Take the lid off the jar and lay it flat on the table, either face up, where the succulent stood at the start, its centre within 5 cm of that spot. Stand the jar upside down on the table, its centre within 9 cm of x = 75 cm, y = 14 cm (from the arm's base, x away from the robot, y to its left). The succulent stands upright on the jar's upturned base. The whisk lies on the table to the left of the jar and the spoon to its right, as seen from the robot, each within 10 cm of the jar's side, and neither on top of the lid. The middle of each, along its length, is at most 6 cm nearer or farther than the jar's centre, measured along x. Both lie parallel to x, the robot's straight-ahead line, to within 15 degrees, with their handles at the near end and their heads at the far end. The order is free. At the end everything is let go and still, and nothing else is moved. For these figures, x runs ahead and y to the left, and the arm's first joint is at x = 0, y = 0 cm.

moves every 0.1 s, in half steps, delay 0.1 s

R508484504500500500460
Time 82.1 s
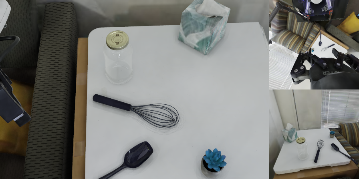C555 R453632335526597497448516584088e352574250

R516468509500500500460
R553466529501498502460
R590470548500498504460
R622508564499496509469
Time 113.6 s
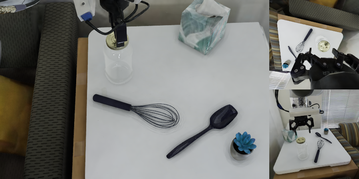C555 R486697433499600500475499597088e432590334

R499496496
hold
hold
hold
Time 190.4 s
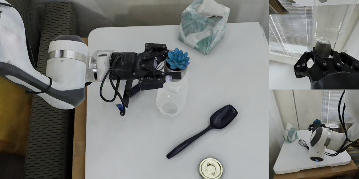C555 R530691405597480487513500599061e409615356

R501496504
hold
R500500496
R499500496
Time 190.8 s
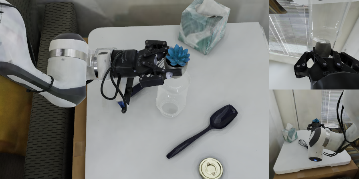C555 R531690406597479487513499599061e409617356

R499500496
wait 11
R496502500
R496506500
R496512500
R496514500
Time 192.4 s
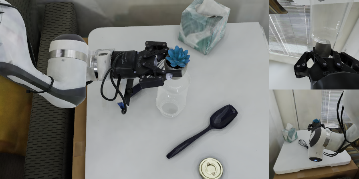C555 R530691406597480487513500599061e409617356

R497516499
R499518498
R502520499
R502524499
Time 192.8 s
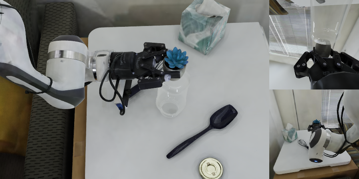C555 R530693405597480488512500599061e409617356

R504526499
R504526500
R507522502
R500500500500500500490
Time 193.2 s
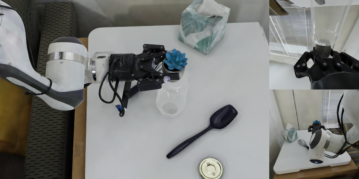C555 R529693405597480488512500599061e409617357

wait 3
R500500500500500500527
R500500500500500500527
R500500500500500500527
R500500500500500500520
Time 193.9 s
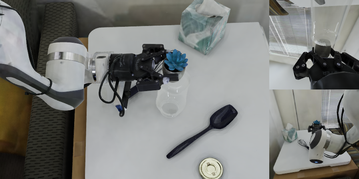C555 R529693405597480488512500599077e409617357

R500500500500500500511
hold
hold
hold
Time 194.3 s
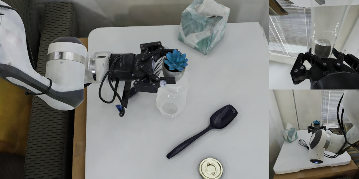C555 R529693405597480488512500599088e408617357

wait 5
R489504500
R479502501
R469502503
R461500504
R454496502
R449492502
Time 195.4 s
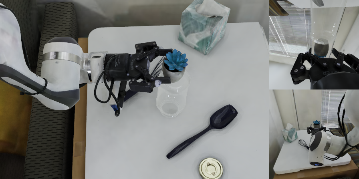C555 R525695407598481489511500599088e406617357

R444486499
R440482499
R427476499
R419470500
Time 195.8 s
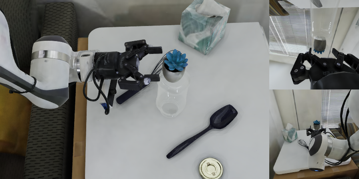C555 R517694408597480489511500599088e401615357

R411464501
R409460501
R427466497
R445472495
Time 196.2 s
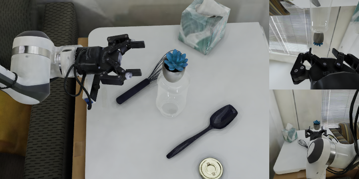C555 R506690410597480490510499599088e396611356

R471480491496506501500
R488486490496506501500
R497490491496506501500
R497492492496506501500
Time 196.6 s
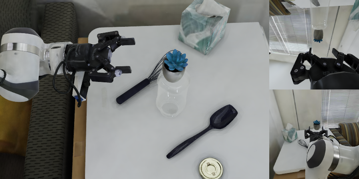C555 R501688410597480490510498599088e393608355

R497492492496504501500
R498492494496504501500
R498494494
R499496498
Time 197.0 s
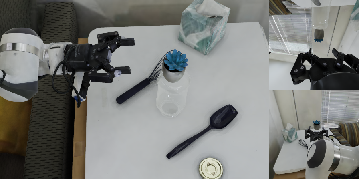C555 R501688409597480489511499599088e393608355

hold
hold
hold
hold
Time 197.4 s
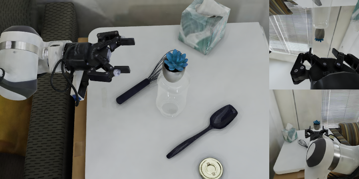C555 R501687409597481487513500599088e394607354

hold
hold
hold
hold
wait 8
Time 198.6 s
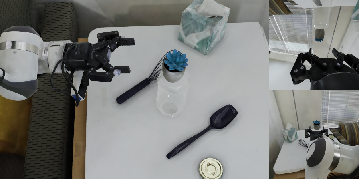C555 R501687409597481488512500599088e394607354

done
